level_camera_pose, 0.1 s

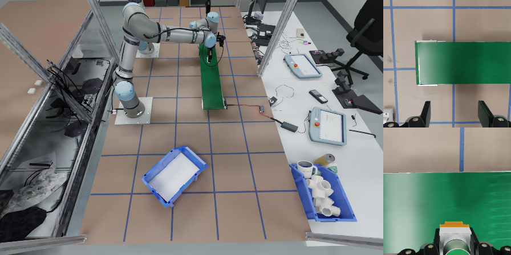R 129 865 1138, 0 100 0, 2 0 -100, 37. L 111 651 1375, 0 100 0, 1 0 -100, 61. Camera 1013, -1 86 51, 100 1 0
R532716535500600500502500400037 L528663594500600500501500400061

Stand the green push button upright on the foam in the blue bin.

R532715535500600501502501400021 L528663594500600500501500400060
